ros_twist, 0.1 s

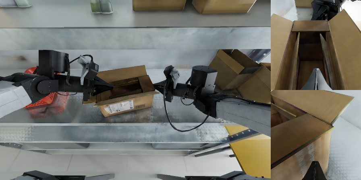R 367 -91 105, 44 85 -28, 88 -47 -2, 0. L 314 100 161, 19 -92 -35, -98 -21 2, 0. Camera 58 -4 465, 62 1 -78, 0 -100 -1

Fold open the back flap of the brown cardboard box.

right_twist: {linear: {x: 0.005, y: -0.006, z: 0.002}, angular: {x: 0.00, y: 0.00, z: 0.00}}
right_gripper: {position: 0.000}
left_twist: {linear: {x: 0.053, y: -0.187, z: -0.043}, angular: {x: 0.33, y: 0.07, z: -0.02}}
left_gripper: {position: 0.000}
